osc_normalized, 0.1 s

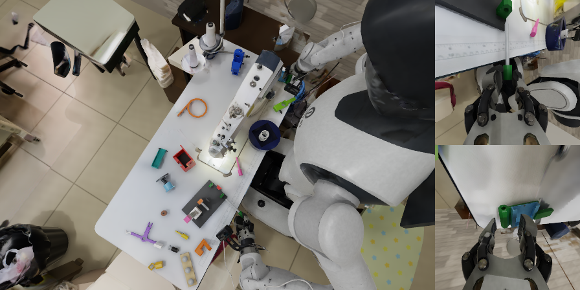R 212 -419 26, 18 -10 -98, 98 9 17, 48. L 96 328 36, 47 -64 -60, -18 -74 65, 18. Camera 237 308 1017, 12 -21 -97, -87 -50 0

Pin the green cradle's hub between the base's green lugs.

[0.000, -0.001, 0.003, 0.000, 0.000, 0.000, 0.20, 0.000, 0.000, 0.000, 0.000, 0.000, 0.000, 1.00]
